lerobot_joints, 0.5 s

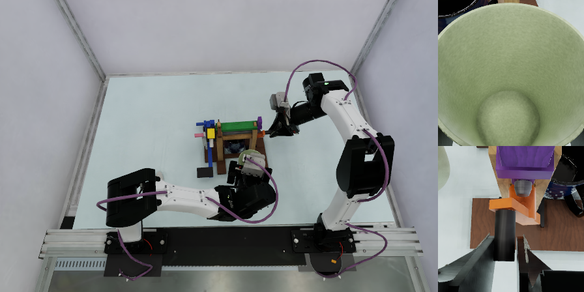R joints 6 102 87 -72 -59 -87, 317 -148 179, -6 86 -51, 100 7 0, 13. L joints -80 102 58 6 -64 -32, 208 -71 129, 94 -20 -27, -22 -98 -5, 73. Camera -185 7 961, 50 2 -87, 0 -100 -3
{"right_j1.pos": 5.6, "right_j2.pos": 101.9, "right_j3.pos": 86.5, "right_j4.pos": -72.4, "right_j5.pos": -59.1, "right_j6.pos": -86.6, "right_grip.pos": 15, "left_j1.pos": -80.4, "left_j2.pos": 102.2, "left_j3.pos": 58.5, "left_j4.pos": 5.8, "left_j5.pos": -64.4, "left_j6.pos": -32.0, "left_grip.pos": 85}

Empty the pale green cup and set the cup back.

{"right_j1.pos": 5.6, "right_j2.pos": 101.9, "right_j3.pos": 86.5, "right_j4.pos": -72.4, "right_j5.pos": -59.1, "right_j6.pos": -86.6, "right_grip.pos": 0, "left_j1.pos": -79.7, "left_j2.pos": 103.6, "left_j3.pos": 58.5, "left_j4.pos": 13.2, "left_j5.pos": -69.3, "left_j6.pos": -29.3, "left_grip.pos": 58}
